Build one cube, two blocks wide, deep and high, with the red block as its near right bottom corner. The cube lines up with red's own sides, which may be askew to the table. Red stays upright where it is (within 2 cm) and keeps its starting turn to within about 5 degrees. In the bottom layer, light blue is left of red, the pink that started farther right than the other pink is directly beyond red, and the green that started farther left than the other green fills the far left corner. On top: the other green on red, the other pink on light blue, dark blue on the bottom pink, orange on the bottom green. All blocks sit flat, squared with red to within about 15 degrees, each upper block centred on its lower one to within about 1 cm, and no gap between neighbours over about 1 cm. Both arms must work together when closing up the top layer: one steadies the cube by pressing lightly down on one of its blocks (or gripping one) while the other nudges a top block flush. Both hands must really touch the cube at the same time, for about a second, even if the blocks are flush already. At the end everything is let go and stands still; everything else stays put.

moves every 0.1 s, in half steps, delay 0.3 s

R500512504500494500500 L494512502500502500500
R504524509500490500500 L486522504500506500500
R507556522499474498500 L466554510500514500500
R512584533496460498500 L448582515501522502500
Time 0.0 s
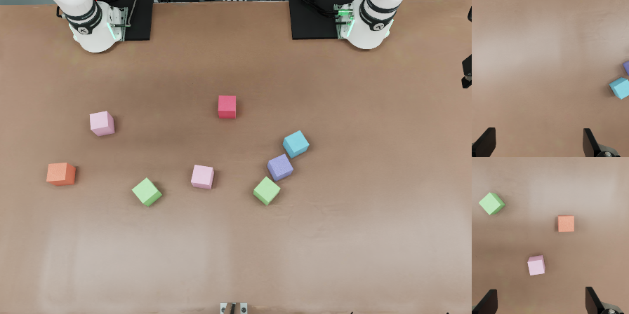C571 R367637327501600507400502493088e362594436 L618633330504600501400504507089e622592444

R516616554495444496500 L426614526501532502500
R520636575493434497500 L415632538499538503500
R521648589492428495500 L410640548499540503500
R521652596491426497500 L410642556499540503500
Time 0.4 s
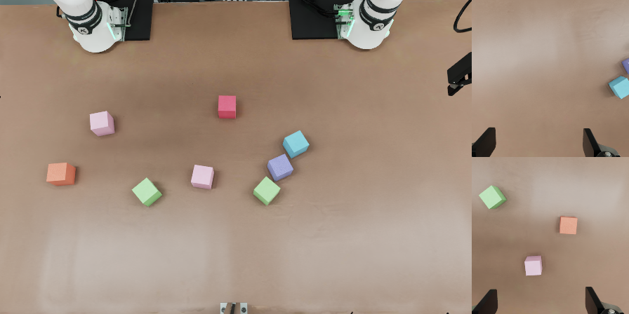C571 R367646327501600508402503481088e362593438 L613640328504600501401504513089e622592444

R519652597491426497500 L414640558499542506500
R517650594491426497500 L414638555499542506500
R516648592492424498500 L415636552499542506500
R516646587492424498500 L414634551499540506500
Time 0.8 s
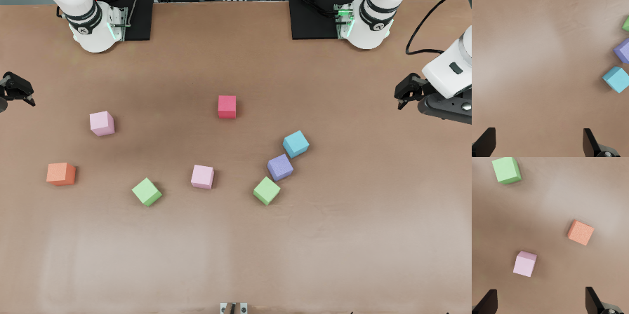C571 R371669335501600508415505448088e362591448 L599662331505600502405504531089e620591447

R515644583490424499500 L411634547499540506500
R515642578490424499500 L410636541499540506500
R512640578490424499500 L408640535499542506500
R511640576490424499500 L408644531502542506500
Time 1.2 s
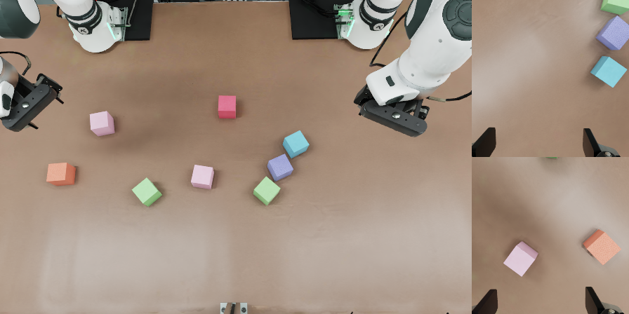C571 R374693346501600506440506420088e362590455 L586684337504600501413503550089e618591448

R510640575490424499500 L407646529500542504500
R510642572491424501500 L407646526502540503500
R511634562494430502500 L408644523501540502500
R510626553494436502500 L410644522501542502500
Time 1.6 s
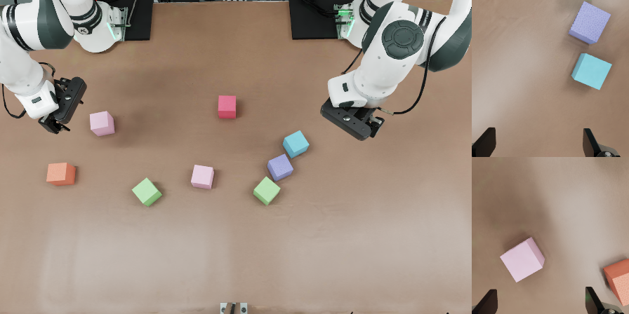C571 R377716356501600504475504403088e362590456 L572706342502600500425502566089e615592444

R507596533497450502500 L418634517498540501500
R501570521497462502500 L426624514498538501500
R499538506497476502500 L446592508497530499500
R496516498497486502500 L462564503497524499500
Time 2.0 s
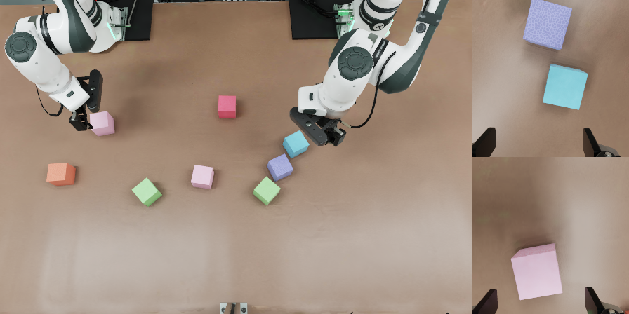C571 R379736366501600501508501400088e363590451 L558727347500600501438499579089e610597433

R497502495497492502500 L480528494497516499500
R497496495497494502500 L490504488496510498500
R497496495 L495492484496508498500
R497496495 L496490486496506498500
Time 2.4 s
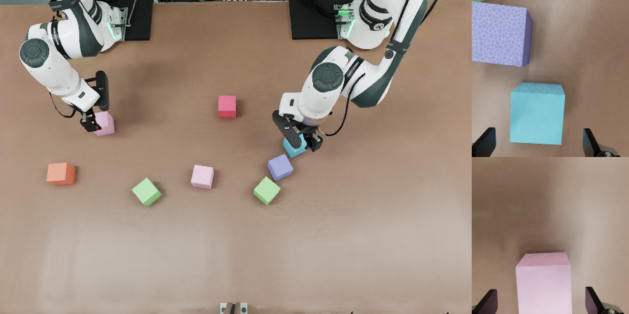C571 R380743369500600501519501402088e364591446 L550743350499600502449498586089e605602425

R498496497 L498492489496506498500
L497494492496506498500
L498496494
L498496497
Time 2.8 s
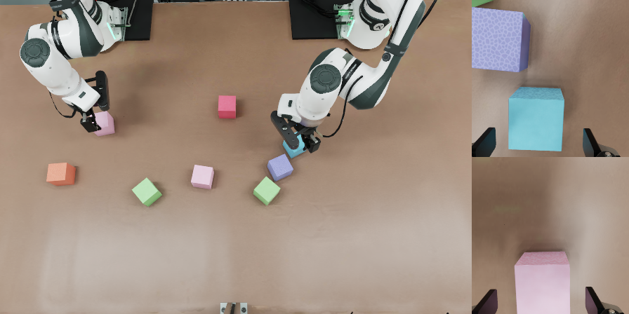C571 R380743368500600501521501402088e364591446 L549744349499600501450499587089e604603424

hold
hold
L503500498
hold
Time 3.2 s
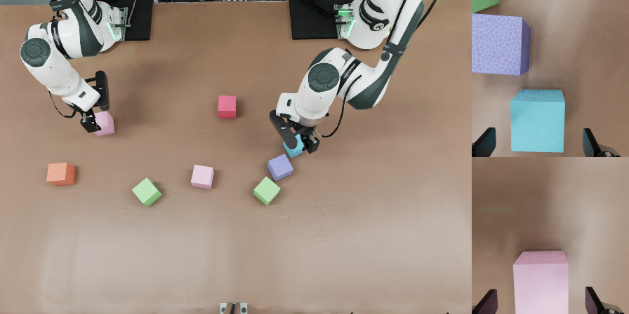C571 R380743368499600500521500402088e364591446 L548743349500600500452500588089e604603424

hold
hold
hold
hold
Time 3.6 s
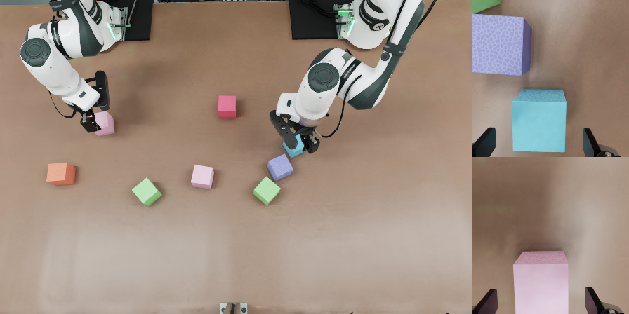C571 R380743368499600500521500402088e364591446 L549743348500600500452500588089e604603424

L498506494
L499512487
L497526485
L496540486
L495552492
L494558494
L496552500
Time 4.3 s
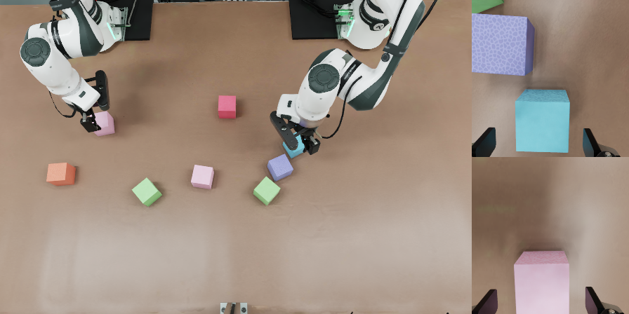C571 R380743368499600500521500402088e364591446 L549744348501600499452501588089e604604423

L496542505
L496526505
L497514502
L497508499
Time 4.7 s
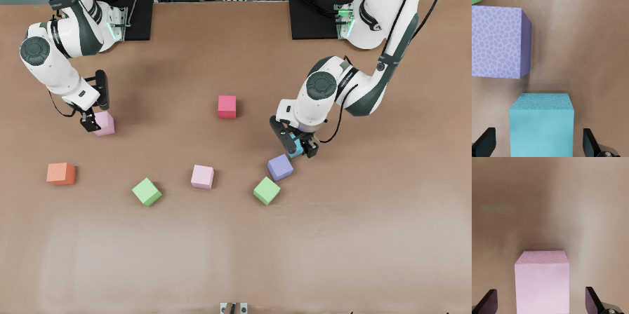C571 R380743368499600500521500402088e364591446 L549750348501600500453500588089e602606420

L497506499
L497506499500498500460
L498506501500498500460
L498506501501498502460
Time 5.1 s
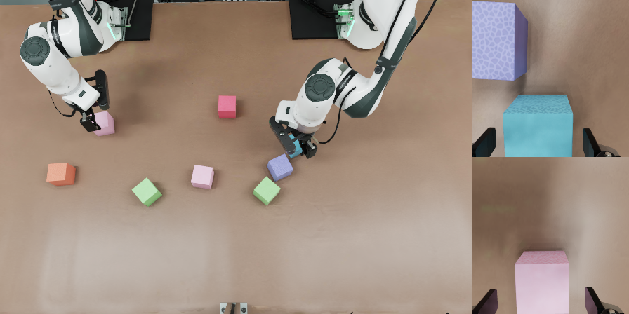C571 R380743368499600500521500402088e364591446 L549752348500600500454500589089e602607419

L498504501501498502460
L498504501501498502460
L498504501501498502460
L498492501501500502460
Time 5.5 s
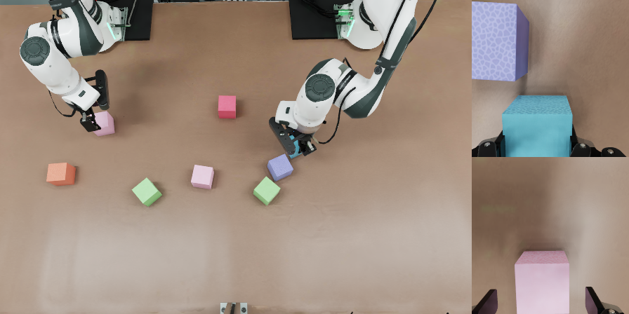C571 R380743368499600500521500402088e364591446 L549753348500600500453500588059e602607418

L499480503
L499444503
L499408503
L495362510
L494328520503504501490
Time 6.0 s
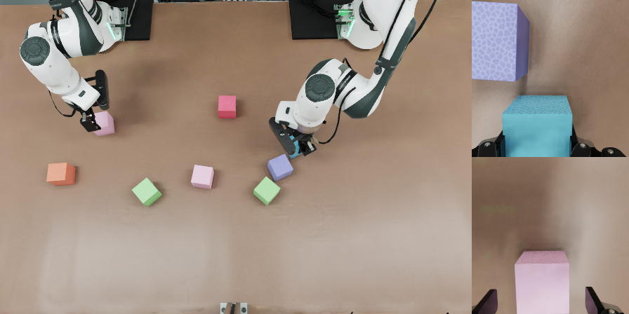C571 R380743368499600500521500402088e364591446 L549753348500600500453500588059e602607419

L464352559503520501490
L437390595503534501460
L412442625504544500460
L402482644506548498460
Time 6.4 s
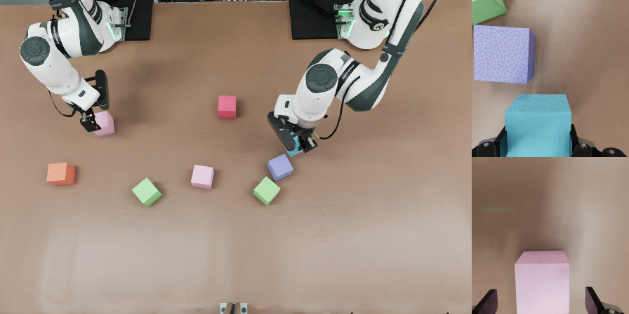C571 R380743368499600500521500402088e364591446 L546739346500600499453501588055e604603424

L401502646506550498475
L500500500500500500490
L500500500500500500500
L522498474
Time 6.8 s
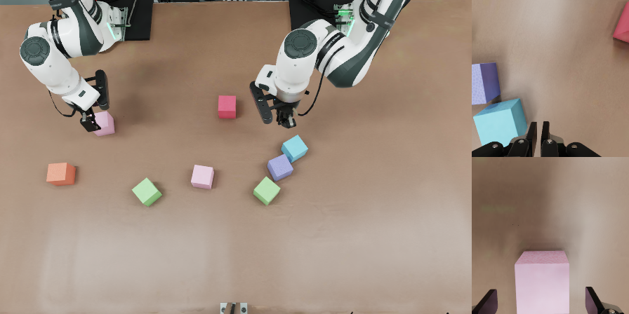C571 R380743368499600500521500402088e364591446 L531730361500600499471501596005e603599432

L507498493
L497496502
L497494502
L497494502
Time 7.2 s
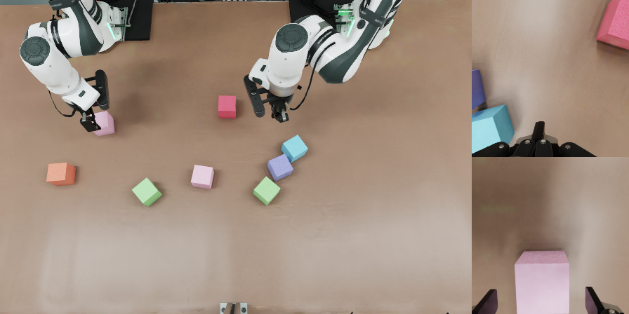C571 R380743368499600500521500402088e364591446 L529731364500600499472501596000e602599433

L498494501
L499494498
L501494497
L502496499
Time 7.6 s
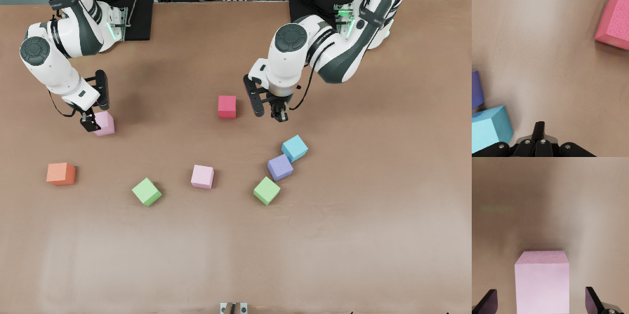C571 R380743368499600500521500402088e364591446 L529731364500600499473501596000e602599433

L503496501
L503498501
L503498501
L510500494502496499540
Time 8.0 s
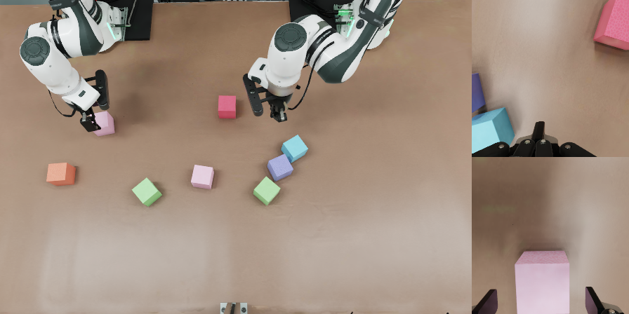C571 R380743368499600500521500402088e364591446 L529730364499600499474501597000e602599433

L517502486502494499540
L539508465502484499540
L556514447502476499540
L576524423503468501540
L587534409503460501540
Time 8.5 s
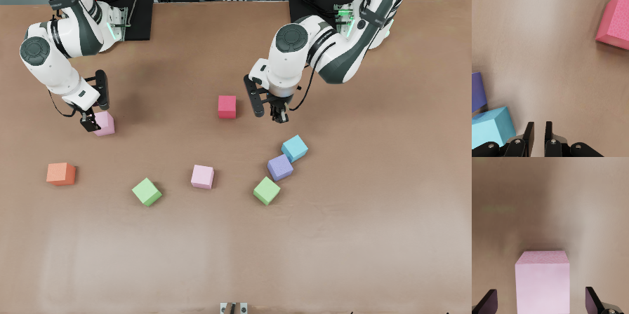C571 R380743368499600500521500402088e364591446 L530730363499600499473501596022e602599433

L574552415504462502534
L558568427504464502520
L526570455504474502507
L503564475502482503500
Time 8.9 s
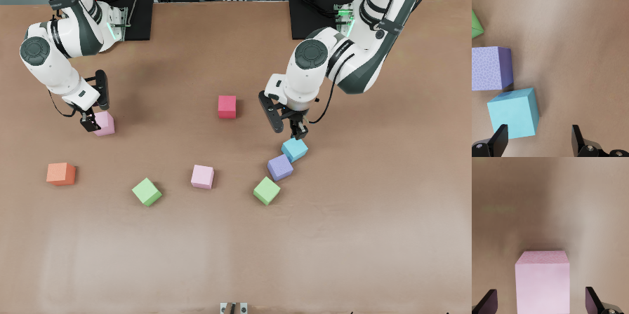C571 R380743368499600500521500402088e364591446 L542732352501600499461502592075e605600430

L488544489502490503500
L487524494499492503500
L490510495498494501500
L491504497498494501500
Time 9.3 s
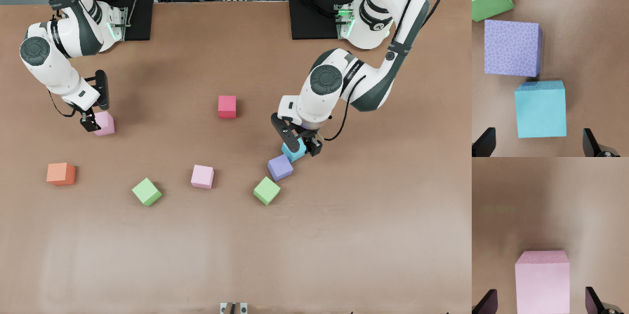C571 R380743368499600500521500402088e364591446 L549740345501600501452500588089e605603423

L491504497
L492504498
L493506500
L493506500
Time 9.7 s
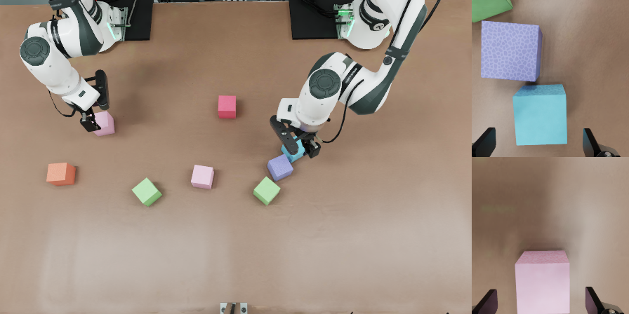C571 R380743368499600500521500402088e364591446 L549742345500600501451499587089e604604422

L496506500
L499504498
L501502497
L502500496
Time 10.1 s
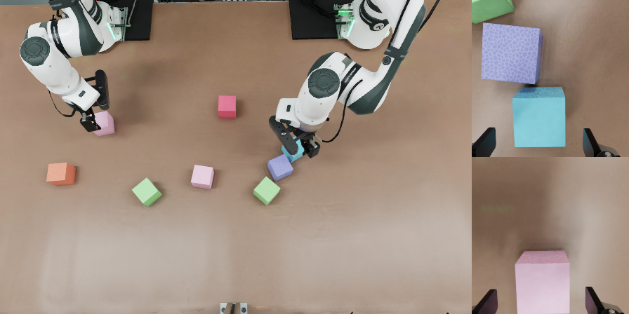C571 R380743368499600500521500402088e364591446 L548742345500600500449500586089e604604422

hold
hold
hold
hold
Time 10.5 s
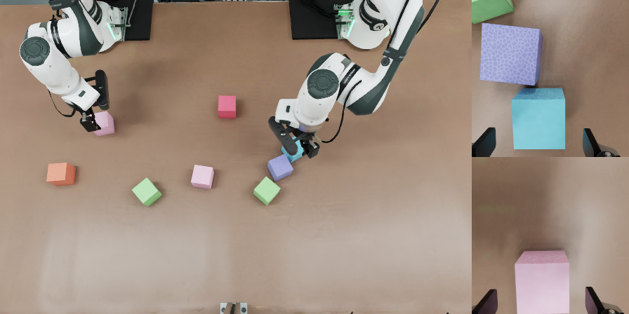C571 R380743368499600500521500402088e364591446 L548743344500600500449500586089e603605421

hold
L497506495
L492512488
L492526488
L494538487
L496546491
L498550494
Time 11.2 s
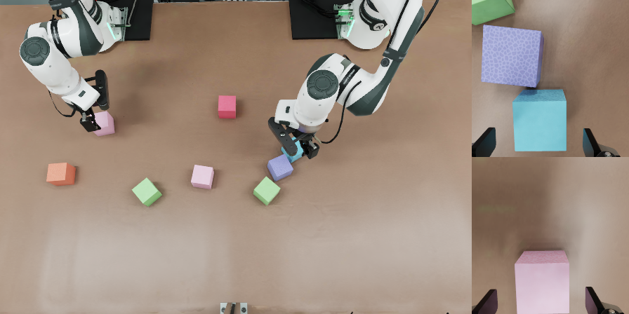C571 R380743368499600500521500402088e364591446 L547743344500600500449500586089e603605421

L501542502
L504532507
L504518507
L505506504
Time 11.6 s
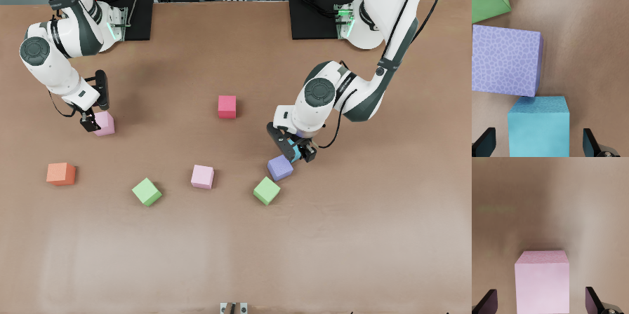C571 R380743368499600500521500402088e364591446 L546749343499600501449499586089e602608417

L507500503
L506496501
L508498502499500498460
L507498503499500498460
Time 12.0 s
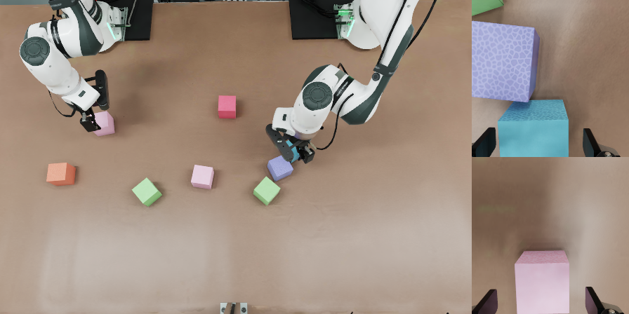C571 R380743368499600500521500402088e364591446 L546753344499600501449498586089e601610416

L507498503499500498460
L505498504500498500460
L505498504500500500460
L503498505500500500460
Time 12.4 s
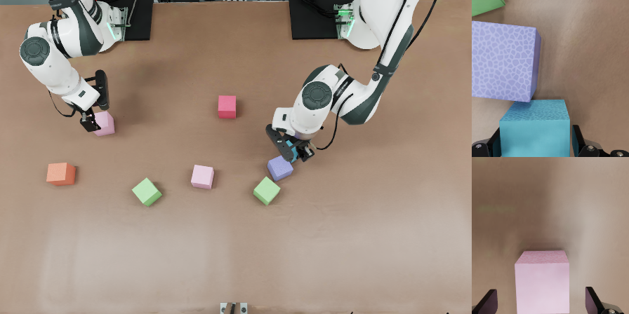C571 R380743368499600500521500402088e364591446 L546753344500600501449499586064e601610416

L503486505500500500460
L503472505
L503436505
L504400507
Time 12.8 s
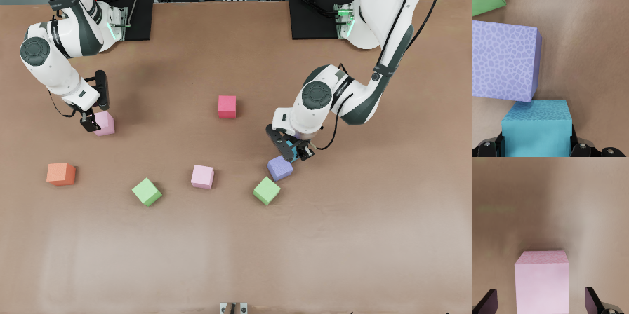C571 R380743368499600500521500402088e364591446 L547753343500600500449500586059e601609416

L499360517502504499490
L491334530503506501490
L457366570504522502490
L429410607507536503490
L407464636507548503490
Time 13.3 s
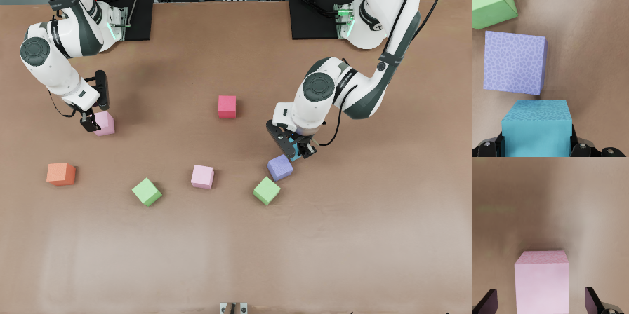C571 R380743368499600500521500402088e364591446 L546742342501600498449502586059e602605421

L396498650508552502490
L394512649508554502490
L393512640507556503490
L402506622504552502490
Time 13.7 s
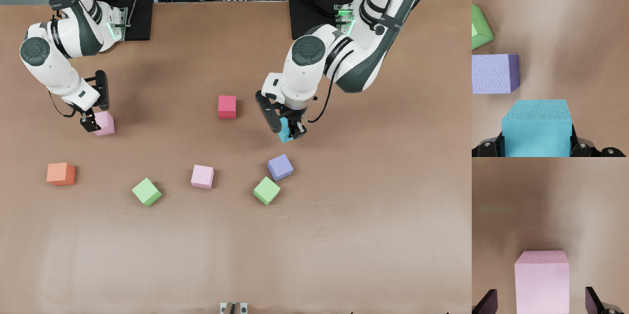C571 R380743368499600500521500402088e364591446 L536728354501600497464503593059e604599432

L413502605502548503490
L436498574501538502490
L453498549501530502490
L474498522501520502490
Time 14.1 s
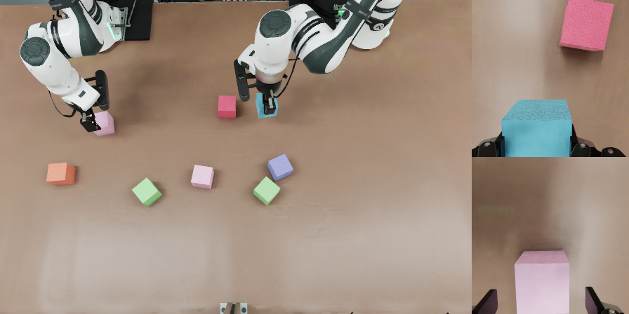C571 R380743368499600500521500402088e364591446 L520730376501600500489500599059e600598435

L485498507501512502490
L492500498501508502490
L492500498501506502490
L492500498501506502490
